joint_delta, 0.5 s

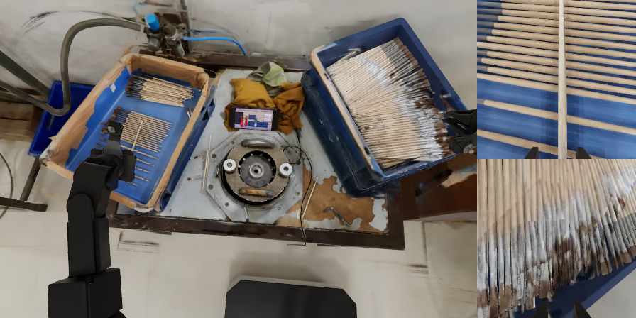R joints -102 29 77 -58 -13 67 13, 762 -166 325, 60 35 -72, 67 27 69, 14. L joints 68 -65 -55 56 69 -19 -62, 659 588 166, 56 5 -83, -9 -99 -11, 19. Torso joints 100. Base. Camera 457 281 886, 29 1 -96, 8 -100 1

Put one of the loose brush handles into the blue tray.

R500500500500500500500501 L554462527656536623377501 B500500500
